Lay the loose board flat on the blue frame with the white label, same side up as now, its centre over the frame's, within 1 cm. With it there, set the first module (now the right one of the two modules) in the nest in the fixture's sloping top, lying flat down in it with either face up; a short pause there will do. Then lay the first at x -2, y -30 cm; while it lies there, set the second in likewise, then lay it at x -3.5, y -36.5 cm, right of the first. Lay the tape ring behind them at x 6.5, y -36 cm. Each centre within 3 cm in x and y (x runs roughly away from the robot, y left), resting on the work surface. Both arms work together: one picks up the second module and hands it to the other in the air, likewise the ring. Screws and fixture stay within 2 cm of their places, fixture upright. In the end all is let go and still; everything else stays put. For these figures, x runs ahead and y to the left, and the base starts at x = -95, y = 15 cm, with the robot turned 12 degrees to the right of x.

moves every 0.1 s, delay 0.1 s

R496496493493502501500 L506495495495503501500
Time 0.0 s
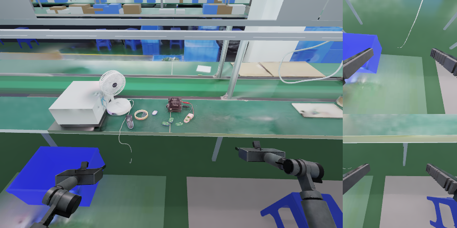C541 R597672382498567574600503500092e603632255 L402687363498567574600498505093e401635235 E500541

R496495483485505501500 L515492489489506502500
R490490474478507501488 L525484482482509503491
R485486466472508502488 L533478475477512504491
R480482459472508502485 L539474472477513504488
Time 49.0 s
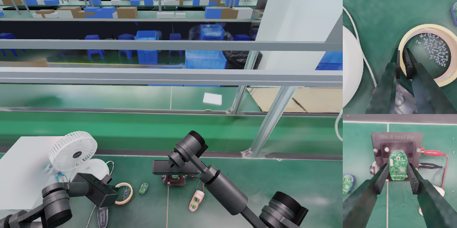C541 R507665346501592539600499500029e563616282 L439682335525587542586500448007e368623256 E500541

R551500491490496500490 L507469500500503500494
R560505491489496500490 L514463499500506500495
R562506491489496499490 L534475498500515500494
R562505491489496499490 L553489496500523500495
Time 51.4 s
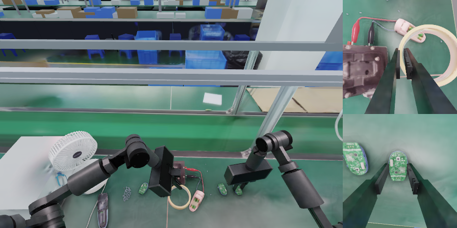C540 R575682336501600501598499518032e608625278 L511667330549587497493501400007e419615290 E500541

R500500500500500500506
hold
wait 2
R500491500
R500482500
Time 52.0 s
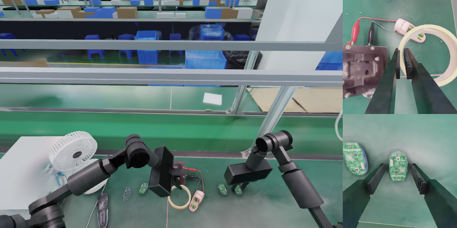C540 R575682335501600500598499519041e608624278 L511667330549587497493501400007e419615290 E500541

R498470500500498501500
R495460499501497502500
R482465493504489504500
R469473487507481507500
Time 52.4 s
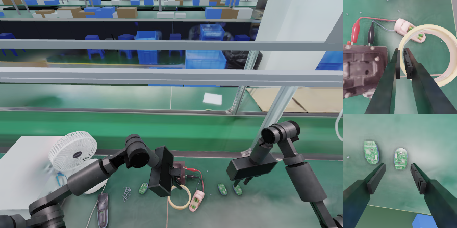C540 R573668334498600502597501524041e608623281 L511667330549587497493501400007e419615290 E500541

R461484484508477509495
R458492482509474510495
R457493481509474510495
R457493481508474510500
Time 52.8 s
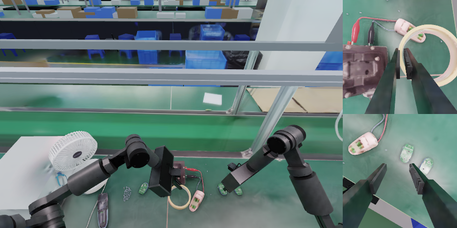C541 R556661327482598511581509558037e607625277 L511667330549587497493501400007e419615290 E500541

R457493481509474510495
R457493482509474510500
R457493482509474510495
R457492481509474510500
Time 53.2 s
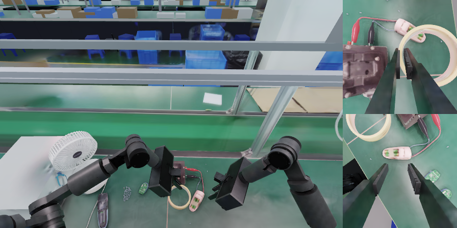C541 R537658319462592512549509587031e607628271 L511667330549587497493501400007e419615290 E500541

R458493481508475509495
R458494482508476509500
R465500487505483507500
R473505492503491504500
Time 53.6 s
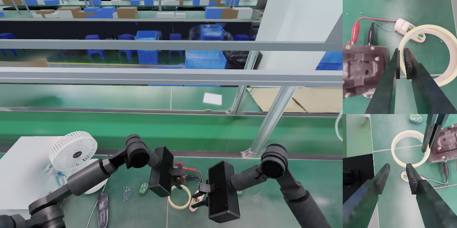C541 R519656311446584506513501599027e606629269 L511667330549587497493501400007e419615290 E500541

R481507496502496502500
R487507499
R492506500
R494504500
